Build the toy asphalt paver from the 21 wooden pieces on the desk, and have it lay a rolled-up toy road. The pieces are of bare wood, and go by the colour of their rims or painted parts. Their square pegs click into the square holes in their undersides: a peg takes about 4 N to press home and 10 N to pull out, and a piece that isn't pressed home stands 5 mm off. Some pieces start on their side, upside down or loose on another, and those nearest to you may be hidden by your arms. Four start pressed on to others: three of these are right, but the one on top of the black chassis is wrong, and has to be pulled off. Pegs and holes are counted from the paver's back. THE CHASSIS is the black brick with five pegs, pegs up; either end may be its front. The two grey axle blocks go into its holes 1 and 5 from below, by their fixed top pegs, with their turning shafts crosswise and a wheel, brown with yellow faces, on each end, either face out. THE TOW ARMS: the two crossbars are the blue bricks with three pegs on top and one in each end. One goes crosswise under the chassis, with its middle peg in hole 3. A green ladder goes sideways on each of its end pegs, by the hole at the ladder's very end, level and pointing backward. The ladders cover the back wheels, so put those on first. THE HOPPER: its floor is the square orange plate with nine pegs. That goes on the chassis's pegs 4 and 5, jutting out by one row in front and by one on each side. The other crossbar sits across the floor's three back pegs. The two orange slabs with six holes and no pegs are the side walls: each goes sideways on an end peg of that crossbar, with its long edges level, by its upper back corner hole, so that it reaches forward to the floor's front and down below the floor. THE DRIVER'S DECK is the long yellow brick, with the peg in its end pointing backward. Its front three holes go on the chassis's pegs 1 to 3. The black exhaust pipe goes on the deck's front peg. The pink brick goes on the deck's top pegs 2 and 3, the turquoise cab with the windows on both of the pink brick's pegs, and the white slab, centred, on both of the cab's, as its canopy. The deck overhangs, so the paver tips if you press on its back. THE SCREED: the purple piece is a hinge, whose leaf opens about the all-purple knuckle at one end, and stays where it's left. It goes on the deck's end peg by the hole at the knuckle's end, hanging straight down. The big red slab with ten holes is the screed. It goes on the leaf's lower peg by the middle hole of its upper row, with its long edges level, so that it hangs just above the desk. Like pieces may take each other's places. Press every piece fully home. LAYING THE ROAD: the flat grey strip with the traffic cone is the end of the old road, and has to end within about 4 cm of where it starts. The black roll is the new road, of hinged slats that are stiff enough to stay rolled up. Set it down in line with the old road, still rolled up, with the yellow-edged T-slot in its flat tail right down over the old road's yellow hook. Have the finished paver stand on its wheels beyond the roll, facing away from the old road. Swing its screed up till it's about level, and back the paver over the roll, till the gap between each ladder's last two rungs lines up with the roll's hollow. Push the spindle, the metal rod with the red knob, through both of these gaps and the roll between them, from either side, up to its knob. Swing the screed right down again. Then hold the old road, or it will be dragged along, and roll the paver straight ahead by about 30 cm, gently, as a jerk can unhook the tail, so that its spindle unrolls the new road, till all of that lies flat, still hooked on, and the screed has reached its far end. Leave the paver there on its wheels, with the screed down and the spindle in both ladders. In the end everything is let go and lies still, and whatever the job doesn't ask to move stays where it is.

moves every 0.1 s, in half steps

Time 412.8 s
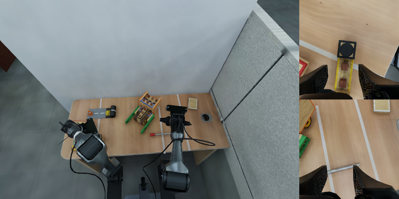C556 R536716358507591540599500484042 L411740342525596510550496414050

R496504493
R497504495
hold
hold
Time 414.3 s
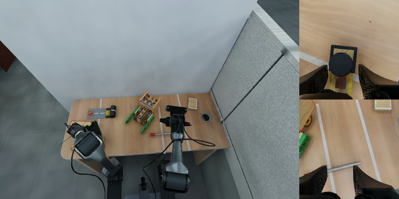C556 R536717357506592539599500484042 L414750342525596509549496413050

L505514502
L504508500
L504506500
L506506499
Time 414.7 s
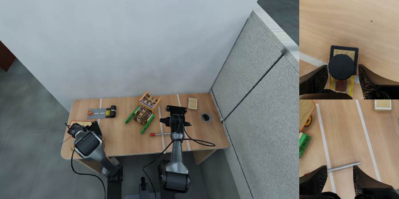C556 R536717357506592539599500484042 L414752342525596509549496413050

L504506500
L504504498
hold
hold
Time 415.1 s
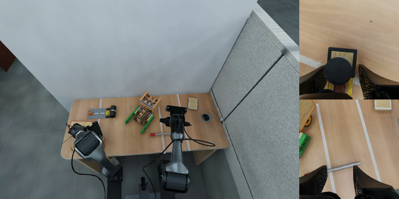C556 R536717357506592539599500484042 L415752342524597509548496413050

hold
L500500500500498500460
L500500500500498500460
L500500500500498500464
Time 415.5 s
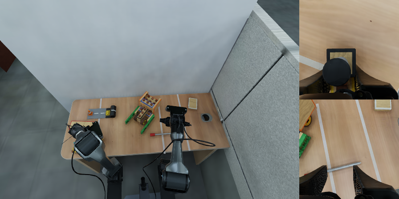C556 R536717357506592539599500484042 L415752342524597509548497412031

L500500500499498498469
L500500500499498498469
L500500500500498500469
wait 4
L500476500
L502452499
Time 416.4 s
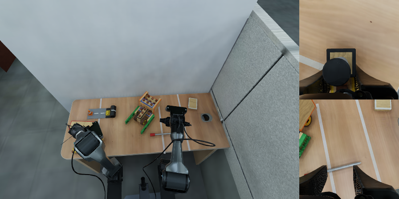C556 R536717357506592539599500484042 L415751342525596509549496413031

L530424518503494501490
L557404537506492503490
L583402553509488504490
L596406559512484505490
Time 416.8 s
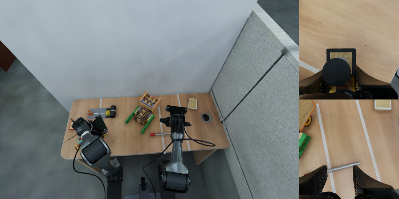C556 R536717357506592539599500484042 L425739348523596513555498417031

L602410563514482504490
L603410564515480503490
L602410565515480503490
L602408565515480503490
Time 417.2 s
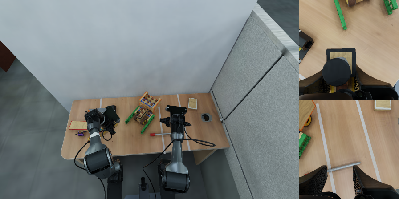C556 R536717357506592539599500484042 L443726358521596521565503424031

L604426566512480505490
L608444569510478506490
L613472573506478506490
L613494578503478505490
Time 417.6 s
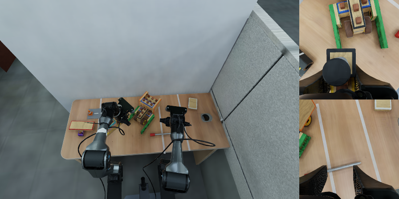C556 R536717357506592539599500484042 L462720367516596523573504432031

L614504584505478504490
L617504585507478505490
L617502586507480505490
L618502588506480503490
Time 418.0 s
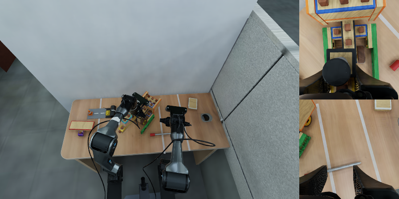C556 R536717357506592539599500484042 L482724379510597523582505442031

L579518573508488502490
L539534554508494502490
L509524534508500502490
L500504525508504502490
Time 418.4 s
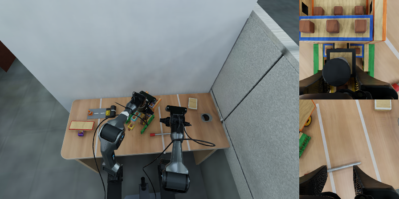C556 R536717357506592539599500484042 L490730385509597523585505447031

L498490517508504502490
L497486515508504502490
L497486515508504502490
L497486515508504502490
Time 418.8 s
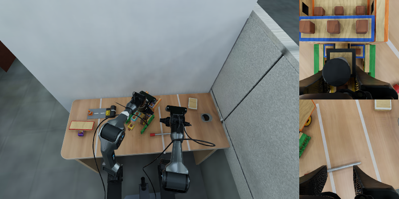C556 R536717357506592539599500484042 L490730386508597523585506447031

L499488514507504501490
L500488512506504499490
L500490509
L500494504
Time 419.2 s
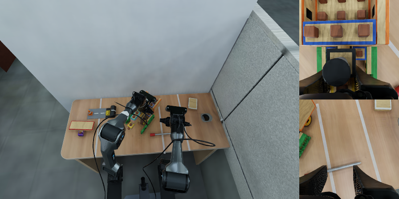C556 R536717357506592539599500484042 L490730387508596526584507446031

L501496502
hold
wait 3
L500500496
L501502493498500501490
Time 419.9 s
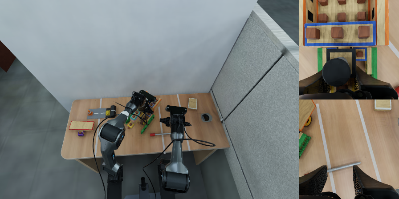C556 R536717357506592539599500484042 L490729387509596526584507446031

L501502493
L501504493
L499504494
L499506494
L499506494
L499506494
L499506494
L499504494
L499504494
L500504496
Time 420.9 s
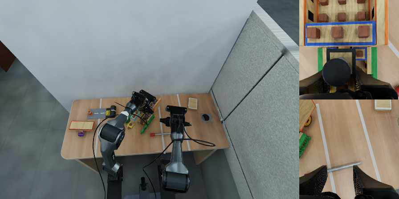C556 R536717357506592539599500484042 L490729387509596526584507446031

L500504496
L501504497
hold
L503506496
L503512496497500499490
L502516495496500500490
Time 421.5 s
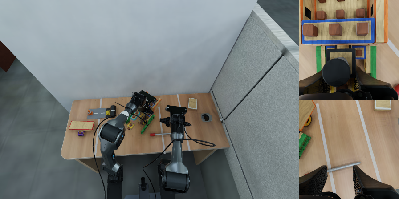C556 R536717357506592539599500484042 L490730386508596525584507446031

L501518497
L500516500
L501512502
L502506508
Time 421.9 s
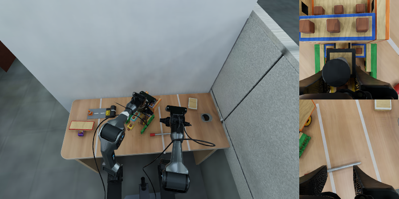C556 R536717357506592539599500484042 L490731386508597524584507446031

L501506511
L500506512
L499506514
L500504516
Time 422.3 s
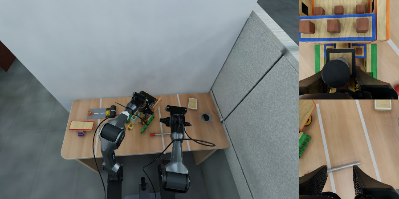C556 R536717357506592539599500484042 L490731386508597524584507446031

L500504516
L497506515
L495506516
L496506514497500495490
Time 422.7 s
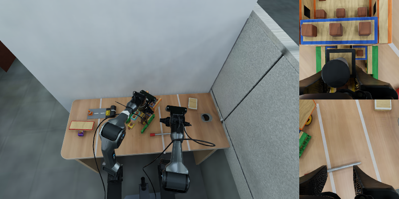C556 R536717357506592539599500484042 L490731388508597525584506446031

L496508509493500492490
L497508504491500487490
L500508500490500485490
L500508500493500490490
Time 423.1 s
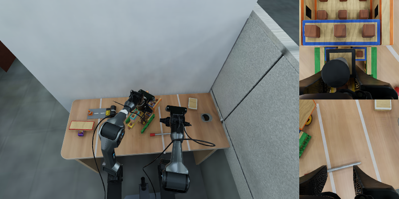C556 R536717357506592539599500484042 L490731389515596522584499446031

L500508500494500494490
L500510500
L500510500
L500510500
